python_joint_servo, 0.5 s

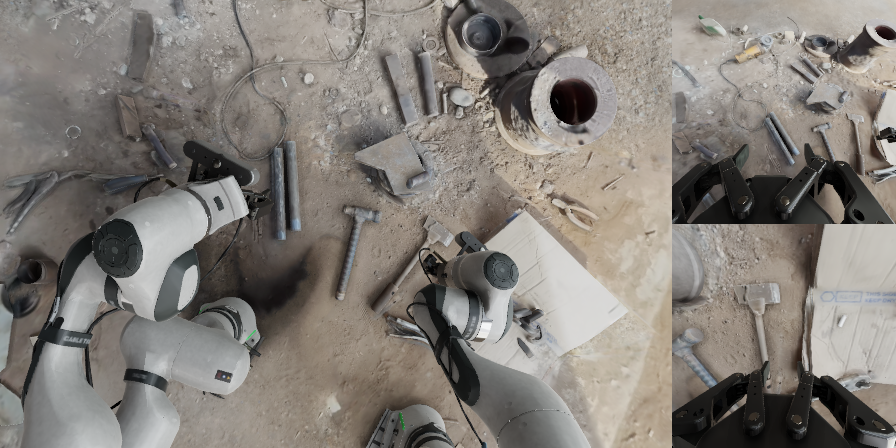R joints -13 5 35 -146 3 145 33, 391 -127 104, -11 3 -99, -25 -97 0, 49. L joints 8 -63 5 -164 -3 129 11, 349 363 394, 48 -2 -88, 1 -100 3, 89. Camera 303 144 1172, 8 3 -100, 49 -87 1
right.servo_j([-0.221, 0.090, 0.608, -2.549, 0.051, 2.525, 0.582])
right.gripper.move(0.049)
left.servo_j([0.144, -1.097, 0.084, -2.865, -0.052, 2.244, 0.194])
left.gripper.move(0.089)

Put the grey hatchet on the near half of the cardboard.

right.servo_j([-0.097, 0.083, 0.656, -2.620, -0.094, 2.682, 0.786])
right.gripper.move(0.048)
